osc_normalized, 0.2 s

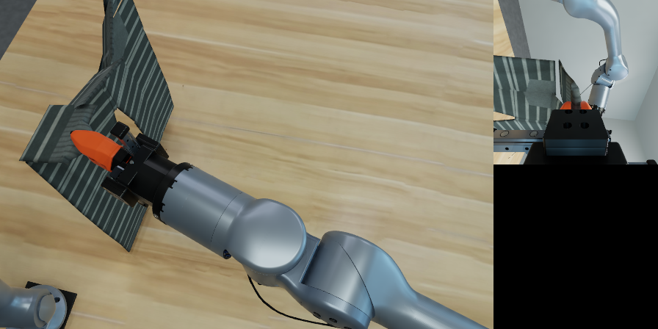R 195 214 492, 33 94 -13, 0 13 99, 12. L 460 275 512, 54 -82 -20, 1 24 -97, 12. Camera 28 -7 918, 38 8 -92, 20 -98 0

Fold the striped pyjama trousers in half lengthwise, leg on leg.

[-0.005, -0.016, -0.068, -0.010, 0.002, 0.010, 1.00, -0.001, -0.015, -0.064, 0.015, -0.009, -0.001, 1.00]
